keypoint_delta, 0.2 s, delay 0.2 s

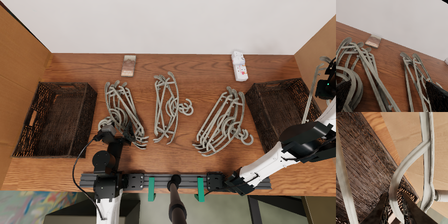R 645 542 266, 54 84 0, 78 -50 -39, 13. L -206 620 182, 8 14 99, 93 -36 -2, 89. Camera 791, -1 93 36, 100 1 0

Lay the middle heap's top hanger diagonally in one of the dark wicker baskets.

R500518492511493485490506496 L500500500
